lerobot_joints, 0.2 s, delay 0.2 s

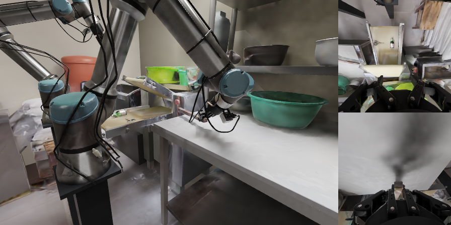R joints 53 -67 114 -116 -47 -120, 556 -331 116, 20 71 -68, -96 27 0, 25. L joints 71 -127 112 -104 -81 -17, 375 362 487, 50 0 -87, -1 100 -1, 88. Camera -78 -794 378, 63 72 -29, 75 -66 0
{"right_j1.pos": 52.9, "right_j2.pos": -66.7, "right_j3.pos": 114.0, "right_j4.pos": -116.3, "right_j5.pos": -46.6, "right_j6.pos": -119.7, "right_grip.pos": 29, "left_j1.pos": 71.5, "left_j2.pos": -127.1, "left_j3.pos": 112.2, "left_j4.pos": -103.8, "left_j5.pos": -81.2, "left_j6.pos": -16.7, "left_grip.pos": 100}

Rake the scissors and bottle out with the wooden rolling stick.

{"right_j1.pos": 32.1, "right_j2.pos": -69.0, "right_j3.pos": 116.2, "right_j4.pos": -116.0, "right_j5.pos": -44.1, "right_j6.pos": -118.3, "right_grip.pos": 0, "left_j1.pos": 71.5, "left_j2.pos": -127.1, "left_j3.pos": 112.2, "left_j4.pos": -103.8, "left_j5.pos": -81.2, "left_j6.pos": -16.7, "left_grip.pos": 100}
